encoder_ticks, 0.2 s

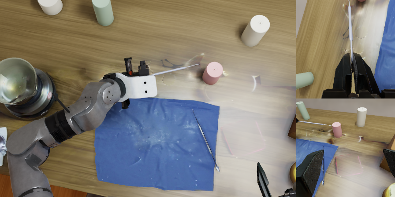R joints 6 -25 -58 -32 18 52 70, 229 -275 181, 88 38 -29, 38 -92 -6, 82. L joints -61 45 -49 -5 -14 49 -29, 379 51 102, 56 -41 -72, -83 -31 -47, 2. Camera 117 -16 973, 24 5 -97, 21 -98 0
2111,1761,1392,1679,2250,2639,2840,82,1358,2554,1491,1994,1885,2610,1714,2

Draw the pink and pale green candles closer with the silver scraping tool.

2111,1761,1392,1679,2250,2639,2840,82,1369,2576,1508,1972,1874,2632,1720,0
